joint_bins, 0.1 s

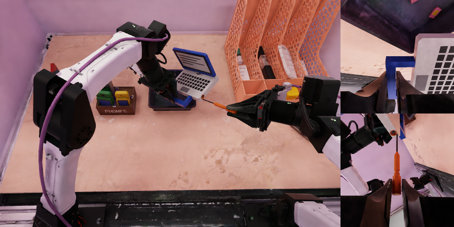R joints -2 62 38 -18 -52 74, 258 -159 204, 48 77 -42, -50 -15 -85, 13. L joints -31 127 116 -70 16 -79, 356 5 116, -2 -29 -96, 73 -65 18, 14. Camera -24 18 701, 48 -1 -88, -1 -100 0

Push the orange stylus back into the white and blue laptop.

128 128 128 128 128 128 0 128 128 128 128 128 128 0
